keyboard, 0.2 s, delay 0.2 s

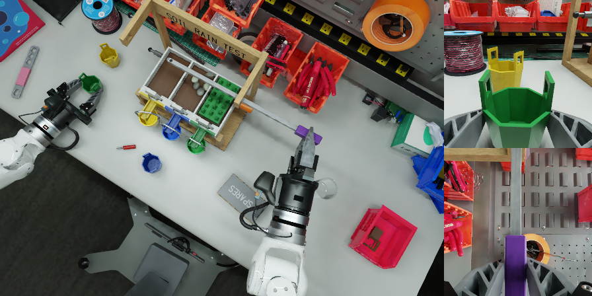R 184 631 136, 26 0 97, 0 -100 0, 18. L -382 894 344, 60 22 77, 79 0 -61, 49. Camera 921, 0 98 18, 100 0 0

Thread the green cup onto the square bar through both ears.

R> d1 x18 L> d16 r34 s26 q2 x13
